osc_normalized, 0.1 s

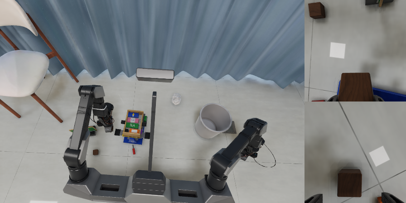R 153 -666 78, 0 0 -100, -91 42 0, 65. L 257 283 178, -5 -10 -99, 99 15 -7, 36. Camera -122 -13 1284, 49 1 -87, 6 -100 2

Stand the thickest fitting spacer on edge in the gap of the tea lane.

[0.000, 0.000, 0.000, 0.000, 0.000, 0.000, -0.37, 0.025, -0.063, 0.042, -0.065, -0.023, -0.013, 1.00]
